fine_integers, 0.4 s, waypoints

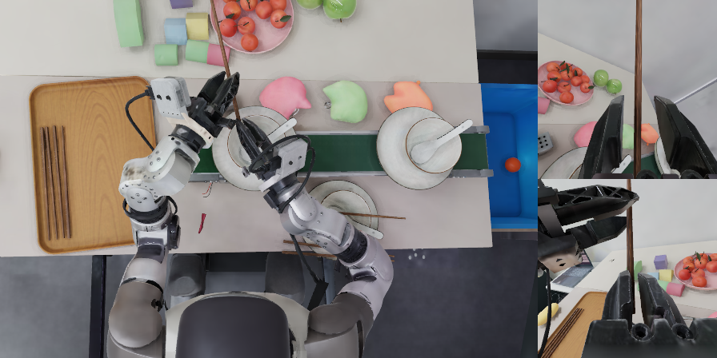R 328 -7 269, 83 55 -3, 50 -77 -39, 6. L 391 15 317, 87 -47 -17, -26 -71 65, 26. Camera 162 1 934, 12 -8 -99, 0 -100 8
32841,-659,26910,-18744,-1784,-16021,560,39140,1535,31715,19505,2143,13571,2575

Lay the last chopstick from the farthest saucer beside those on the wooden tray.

32888,-716,26899,-18753,-1773,-16023,0,39369,1570,31648,19627,2166,13695,0
